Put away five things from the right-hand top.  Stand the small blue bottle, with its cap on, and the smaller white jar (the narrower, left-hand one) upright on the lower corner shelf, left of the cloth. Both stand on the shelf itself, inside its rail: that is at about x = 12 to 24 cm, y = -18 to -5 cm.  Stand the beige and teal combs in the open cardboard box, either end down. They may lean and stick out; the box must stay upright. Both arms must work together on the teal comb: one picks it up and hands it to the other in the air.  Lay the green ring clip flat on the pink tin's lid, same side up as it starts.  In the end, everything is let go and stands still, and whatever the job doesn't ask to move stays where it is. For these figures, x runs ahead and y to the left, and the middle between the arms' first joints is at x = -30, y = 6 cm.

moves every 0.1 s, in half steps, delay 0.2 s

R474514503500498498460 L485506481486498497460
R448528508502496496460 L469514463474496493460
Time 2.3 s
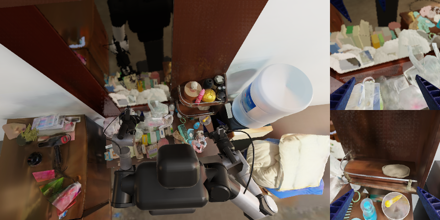C571 R575779326467528590594502533104e614730203 L444775346508555583600500490104e436774238

R452518508502496500460 L471504473482496495460e439482514
R452520508502496500464 L473506473482498495474e428478511
R444528510502494496476 L469514461474500493487
R454522506500496498490 L471508473480496495500
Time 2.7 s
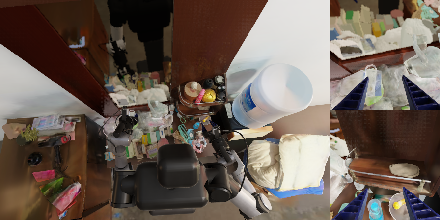C571 R567783327466528590594500535051e611737204 L439777339509566575600495492054e429772242

R454520506502496498500 L471506473480496495500e446474512
R442526508502496496500 L469512461472496493500e432464510
R454522508 L467510471480496497500
R454522508502496498500 L473510473480498495500
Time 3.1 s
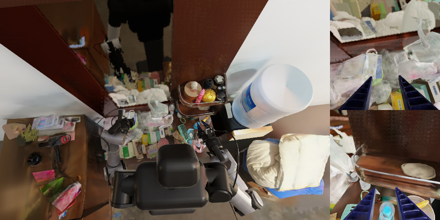C571 R557788328464528589592497538034e606746206 L434780332512577562599489495046e419767244

R444530510502494496500 L467514461472496493500e442462502
R454522506 L471508473480496493500e438458496
R454520506502496498500 L469512471478498495500
R444528508502494496500 L467516459472496493500
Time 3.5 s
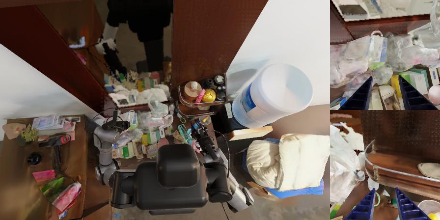C571 R547793330462528588591495541034e599754208 L428782325514586549599484500046e409761246

R454524506 L471510471480494495500e452456490
R456524508500496498500 L471512469478496495500e458458490
R446530510502496496500 L467516459472498493500
R454524508 L471512469478496495500
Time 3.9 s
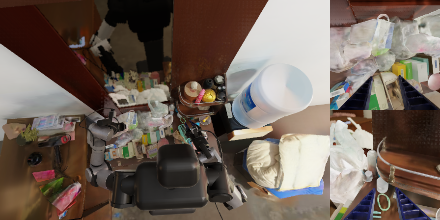C571 R537798331460528587590493544034e593760211 L422784318517592535598480504046e399753244

R460530513500496498500 L471510469478496495500e468458495
R455540520502494494500 L467514459472496493500e462448497
R465530515502494496500 L471512469478496495500
R473532517502494498500 L477512471480498495500
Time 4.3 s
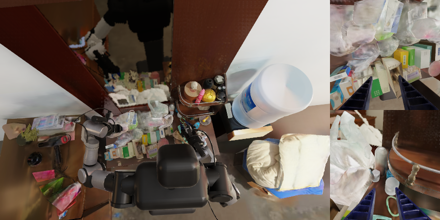C571 R528805334458529586588490546034e586765215 L417787311521596519597477510046e393745244

R477538523502494496500 L475512467478498493500e478462501
R477538523500496496500 L473510469478496495500e476454499
R488520514 L483508481486498497500
R492516512502496498500 L490506488490500498500
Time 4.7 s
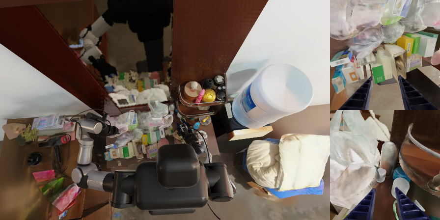C571 R523812337456529585586488549034e583768221 L411789304525597504596475516046e389738244

R494520514 L489506486490498498500e486468499
R496522514 L489504484490498498500e482458497
R496516512500498498500 L487506484490498498500
R496512510 L490506488492500498500
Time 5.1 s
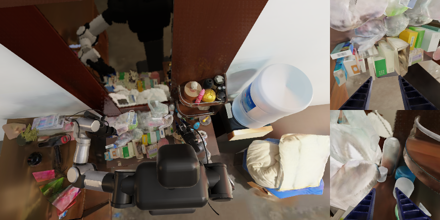C571 R521816340454529584585486551034e582770225 L409790301526596497595475519046e386733244

R496510508 L492504492494500498500e490470502
R498510508502498498500 L494502494494500498500e488462502
R496508508 L490504492494498500500
R496508508 L494504492494498500500
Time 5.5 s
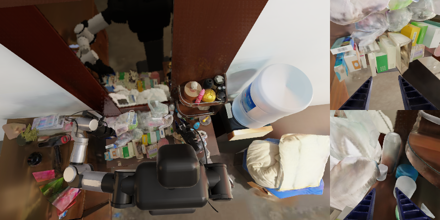C571 R521819342454529584584485551034e581770227 L407791299528596492594474520046e384728244

R496506506 L496502494e492472502
R498502504 Le492472502
L496502498
hold
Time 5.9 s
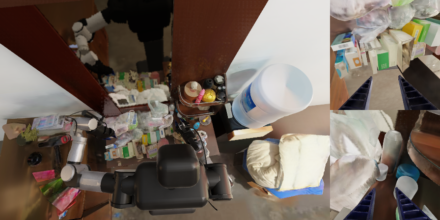C571 R520821343454529584584485552034e580771229 L406791298528595489594474522046e383724244

hold
hold
hold
hold
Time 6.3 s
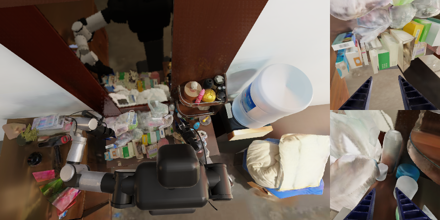C571 R520821343454529584584484552034e580771229 L406791298528595489594475522046e383723244

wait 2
R496502504502496498500
R494502508502494498500
R496504510502494498500
R496504508502494498500
R496506508502494498500
R496506510504494500500
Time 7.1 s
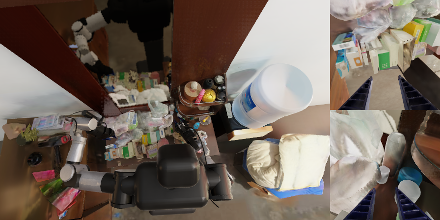C571 R519821345451528582582482555034e582771232 L406791298528595489594475522046e383722244

R496506510504494500500
R498506508502496498500
R496504508502496498500
R496504510502494498500
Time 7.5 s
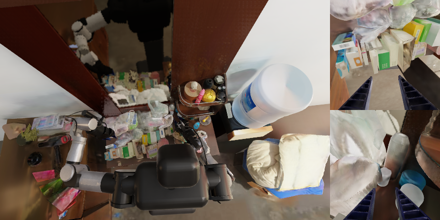C571 R517822347447526581579480558034e583770237 L406791298528595489594475522046e383722244

R496506510
R496506510502496500500
R494504508
R496506510500498498500
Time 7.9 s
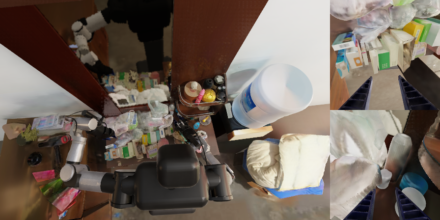C571 R516822348445525580577478560034e584770240 L406791298528595489594475522046e383722244

R496504510
R496504510
R494504508500498500500
R494504508
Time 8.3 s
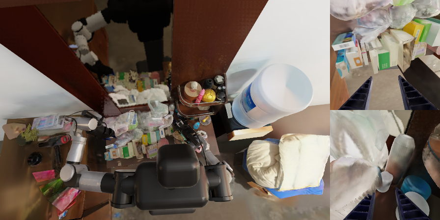C571 R515823350444525579576477561034e583770243 L406791298528595489594475522046e383722244

R496504510
R496504510
R494502510
R494504510
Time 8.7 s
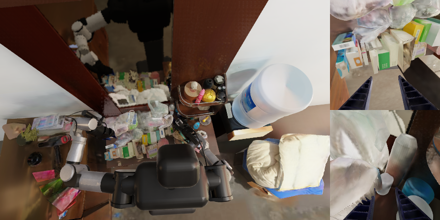C571 R514824352443525578575477562034e582770245 L406791298528595489594475522046e383722244

R494504510
R494504508
R494504508
R494504508
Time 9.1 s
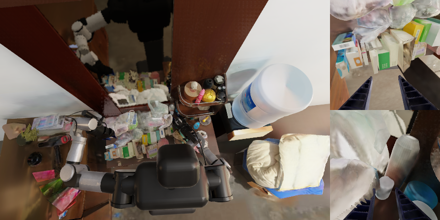C571 R512824354443525578575477562034e580771247 L406791298528595489594475522046e383722244

R494506508
R498504506
hold
hold
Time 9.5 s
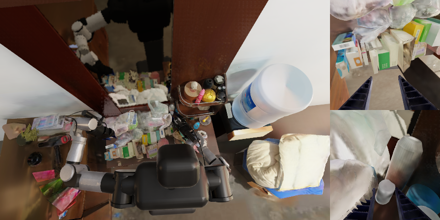C571 R511825356443524578575477562034e579771249 L406791298528595489594475522046e383722244

hold
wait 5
R502502498500500500481
R502502498500500500481
R500502498500502500487
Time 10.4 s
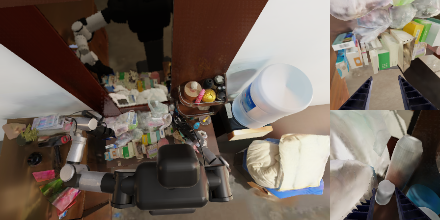C571 R511825356443524578575477562029e579771249 L406791298528595489594475522046e383722244

R500502498500502500487
R500502498500500500488
hold
hold
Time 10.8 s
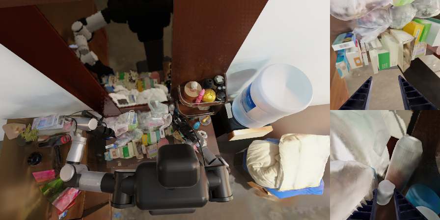C571 R511825356443524579576477561028e578771249 L406791298528595489594475522046e383722244

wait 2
R515496483
R527488463
R536482449500504502490
R534474445500506504490
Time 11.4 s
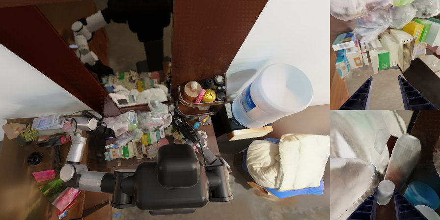C571 R514825352444525579575477562028e581771244 L406791298528595489594475522046e383722244

R534468445498516508490
R536466445496524510490
R526470455498522512490
R529464461498524510490
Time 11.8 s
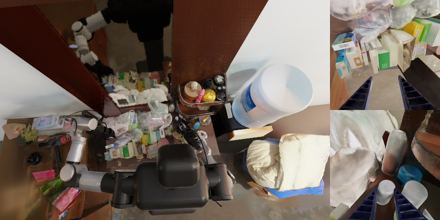C571 R521822342450526582581481555028e583770230 L406791298528595489594475522046e383722244

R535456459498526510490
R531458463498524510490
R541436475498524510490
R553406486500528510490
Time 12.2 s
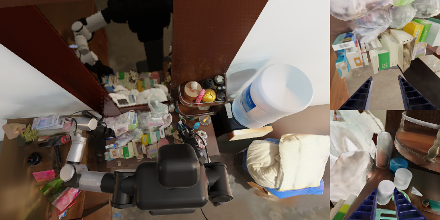C571 R527816332463526589591489541028e575767212 L406791298528595489594475522046e383722244

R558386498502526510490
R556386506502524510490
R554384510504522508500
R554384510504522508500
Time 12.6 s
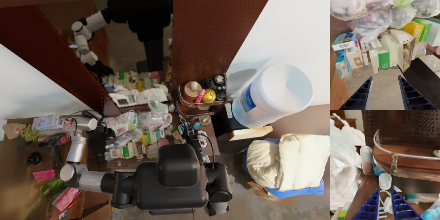C571 R538800329478528594597496524018e568763200 L406791298528595489594475522046e383722244

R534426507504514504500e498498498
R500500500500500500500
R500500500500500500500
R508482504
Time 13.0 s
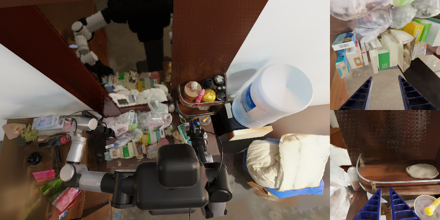C571 R546785330488527596599500512016e565761197 L406791298528595489594475522046e383722244

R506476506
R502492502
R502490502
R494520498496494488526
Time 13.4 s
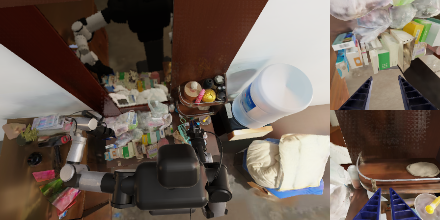C571 R546785330488528595599500512016e566761198 L406791298528595489594475522046e383722244

R486552492491486476526
R486542492491490482515
R486542494491490482500
R480554491491486476500e541508523
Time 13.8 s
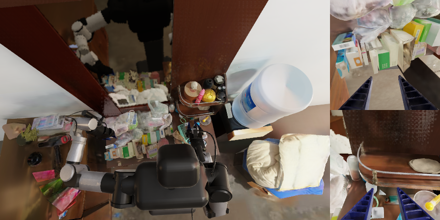C571 R545791328487533594598491517040e568762198 L406791298528595489594475522046e383722244

R486542494493488482500e543504522
R484538493493488484500
R484542493493488482500
R486544492491490482500
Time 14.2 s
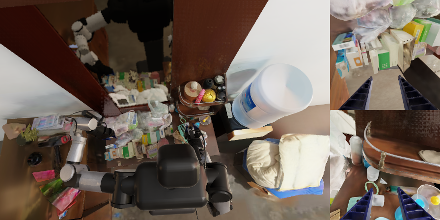C571 R543801327485541590594478526041e574763202 L406791298528595489594475522046e383722244

R492522498494494490500e521506519
R492516500496494492500e525504521
R490520498496492488500
R490520496496494490500
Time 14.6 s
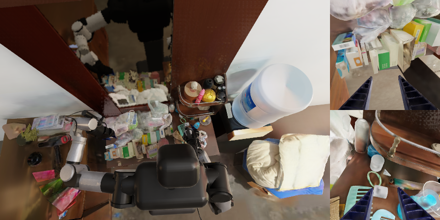C571 R541808325485547587590471532041e576764204 L406791298528595489594475522046e383722244

R492516498498496492500
R494512500498496494500e515502515
R494510500498496496500e521502517
R494508500498494494500
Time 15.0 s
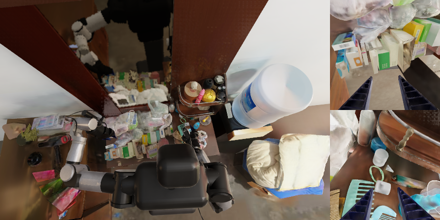C571 R540812324485551585587466535041e577764206 L406791298528595489594475522046e383722244

R494510500498496496500
R494510500498496496500
R496506500
hold
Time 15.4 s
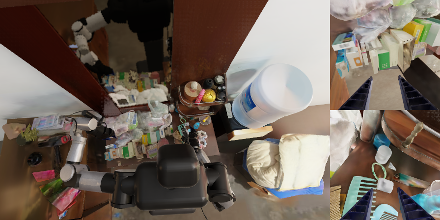C571 R539814324485553584585464538041e580765209 L406791298528595489594475522046e383722244

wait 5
R498502502494492488500
R498506504489486476500
R496500508489484472500
R494500508487484474500
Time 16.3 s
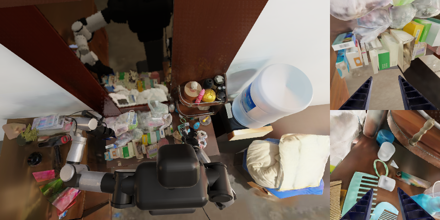C571 R539816324485557581580459544041e581766212 L406791298528595489594475522046e383722244

R494500508487482474500
R496500508487482472500
R496502506487484472500
R494502508487484474500
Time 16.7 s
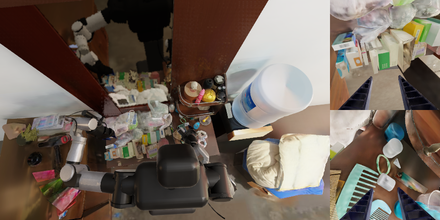C571 R539817325489569571562448559041e584769225 L406791298528595489594475522046e383722244

R494504506485484473500
R496504508487484474500
R496504508487482474500
R496504506485484471500
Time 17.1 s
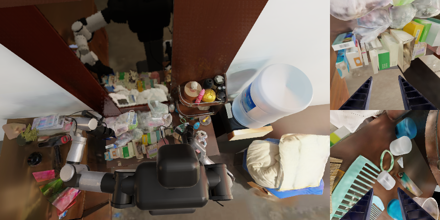C571 R538818325496577564545445570041e582771235 L406791298528595489594475522046e383722244

R496502506487484472500
R494504506487482474500
R496506506485484473500
R496504506487484474500
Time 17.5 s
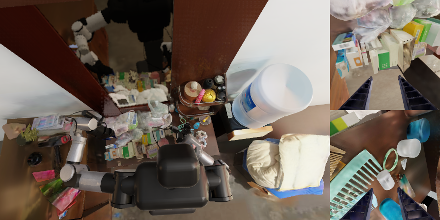C571 R538819326505583555523445580041e578771246 L406791298528595489594475522046e383722244

R496504506487484472500
R496506504485484471500
R494504506485484471500
R498504506485484471500
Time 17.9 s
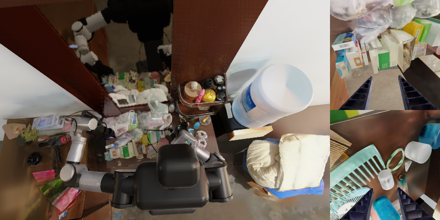C571 R538821327518587546500453588041e572770257 L406791298528595489594475522046e383722244

R496506504485482471500
R498506504487484472500
R496502502493490484500
hold
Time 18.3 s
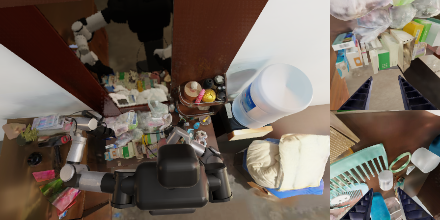C571 R538821328530586541482463591041e567769264 L406791298528595489594475522046e383722244

hold
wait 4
R504510504
R508520508
R510522508500502500500
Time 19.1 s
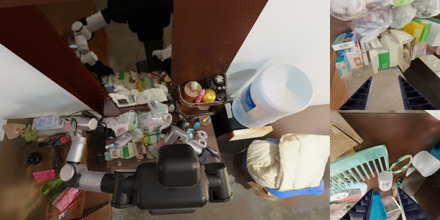C571 R537822329532586540478466591041e564769264 L406791298528595489594475522046e383722244

R510518508e515490519
R508514506e517488523
R506504510
R502506506
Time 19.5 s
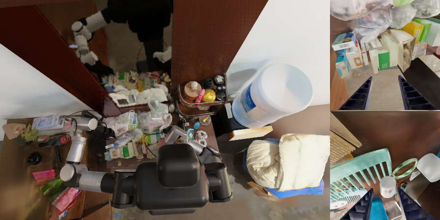C571 R539826330532586539479466592041e565769265 L406791298528595489594475522046e383722244

R504508506
R506508506
R506510506e508492512
R504508504e507492514
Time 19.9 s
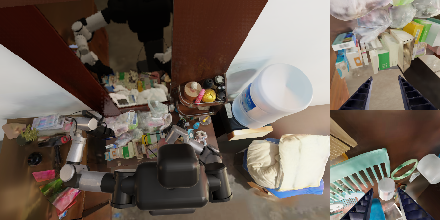C571 R540828331532586540478466591041e566768267 L406791298528595489594475522046e383722244

R502500506500500500473
R498498504500500500474
R500498504500500500485
R500498502500500500490
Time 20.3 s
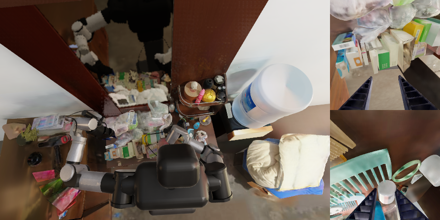C571 R540829331532586539479466592028e567767268 L406791298528595489594475522046e383722244

R498498502502500500490
R500498502502500500490
hold
hold
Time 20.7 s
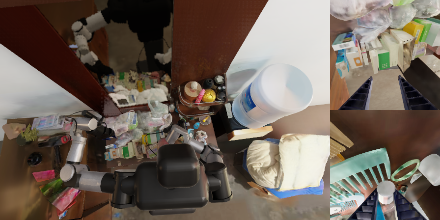C571 R540829331533586539479466592026e567767268 L406791298528595489594475522046e383722244

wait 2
R496478490500502504490
R493454480502504506490
R493454482509510516490
R496464488515516527490
R502474492515518531490
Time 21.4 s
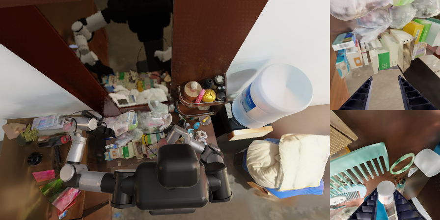C571 R539823329530586540482463591026e569767267 L406791298528595489594475522046e383722244

R500478494515516533490
R500478494515518531490
R500478494515518531490
R500478494515518531490
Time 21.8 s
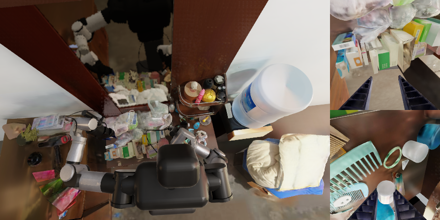C571 R539817328516587547503452588026e575769260 L406791298528595489594475522046e383722244

R504478494515518531490
R502478494515518531490
R504478494515518531490
R504478496515516531490
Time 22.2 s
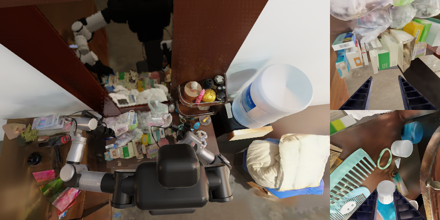C571 R538812327503583555526446580026e580770250 L406791298528595489594474522046e383722244

R508476498515518531490
R508474498515518531490
R508476498515518531490
R510476498515518531490
